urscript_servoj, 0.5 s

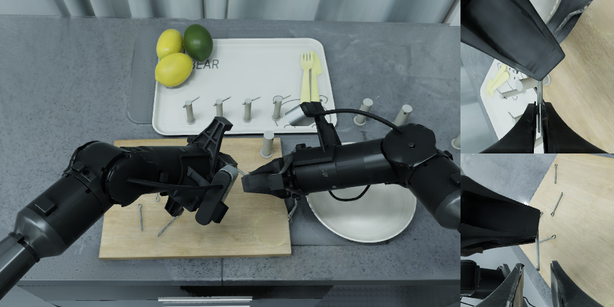R joints 20 90 -66 67 61 -43, 288 -13 153, 7 86 -50, 56 -45 -70, 19. L joints -34 82 -70 -21 38 110, 308 28 158, 45 -56 -69, -54 45 -71, 3. Camera 5 11 705, 51 2 -86, 3 -100 -1
servoj([0.3468, 1.5721, -1.1589, 1.1607, 1.0586, -0.7559]) # right
rq_move(206) # right
servoj([-0.5929, 1.4254, -1.2146, -0.3685, 0.6668, 1.9279]) # left
rq_move(247) # left

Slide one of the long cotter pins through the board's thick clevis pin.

servoj([0.3501, 1.5753, -1.1634, 1.1615, 1.0541, -0.7533]) # right
rq_move(208) # right
rq_move(255) # left
